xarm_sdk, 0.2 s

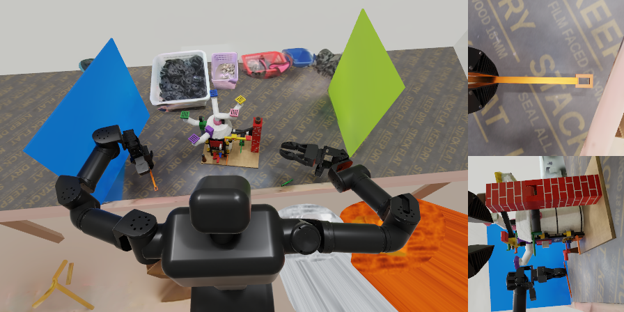R 409 -253 205, 37 92 -13, -92 38 8, 26. L 427 380 41, 1 0 -100, -38 93 -1, 8. Camera -167 -34 1178, 49 0 -87, -3 -100 -1
right.set_servo_cartesian([409.4, -252.9, 204.6, 149.0, 81.1, -143.1])
right.set_gripper_position(233)
left.set_servo_cartesian([426.9, 379.9, 41.2, -179.6, 0.3, -157.7])
left.set_gripper_position(70)

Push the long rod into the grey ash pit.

right.set_servo_cartesian([409.5, -252.8, 204.5, 149.0, 81.1, -143.1])
right.set_gripper_position(245)
left.set_servo_cartesian([412.2, 354.2, 65.5, -177.6, 7.1, -159.5])
left.set_gripper_position(0)
